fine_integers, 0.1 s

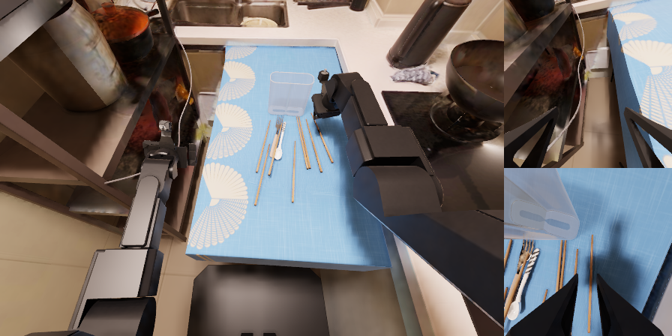R 724 -209 57, 29 6 -96, 18 -98 -1, 28. L 608 272 42, 84 9 -53, 1 -99 -14, 99. Base. Camera 218 26 570, 50 0 -86, 0 -100 0
72363,-20906,5715,-30564,-2695,-4553,2777,60817,27171,4220,-26401,847,-14498,9915,0,0,0

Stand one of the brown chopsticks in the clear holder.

72400,-20959,5644,-30564,-2684,-4578,2894,60831,27138,4038,-26412,784,-14523,9915,-5,1,-4
